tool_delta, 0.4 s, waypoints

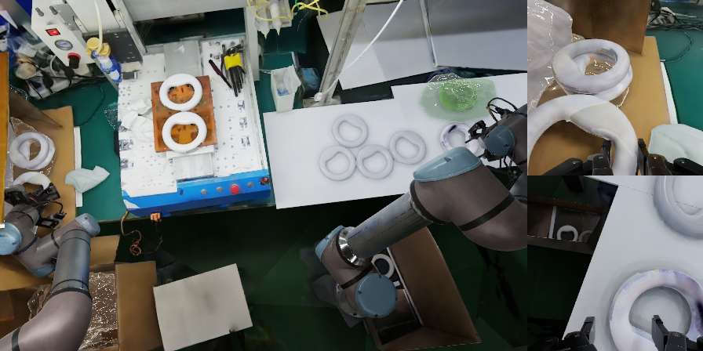R 747 1158 435, -3 100 1, -44 -2 90, 61. L -745 1161 291, -18 74 65, 97 0 26, 29. Camera 1220, 0 96 28, 100 0 0

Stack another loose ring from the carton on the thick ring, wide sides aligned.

R599566401501499460499 L501500499500500500471
